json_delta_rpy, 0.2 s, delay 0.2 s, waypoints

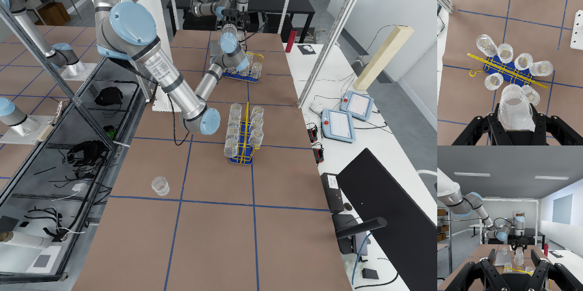R 418 62 552, 2 100 -4, 100 -2 1, 88. L 504 438 303, 0 0 -100, -99 -14 0, 71. Camera 403 -1122 1004, -2 57 -82, 100 5 1

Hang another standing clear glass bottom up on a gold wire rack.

{"right": {"position": {"x": 0.0, "y": -0.5, "z": 0.3}, "rotation": {"roll": 0.3, "pitch": 0.0, "yaw": 0.0}}, "left": {"position": {"x": 0.0, "y": 0.0, "z": -35.0}, "rotation": {"roll": 0.0, "pitch": 0.1, "yaw": -0.2}, "grip": 0.46}}
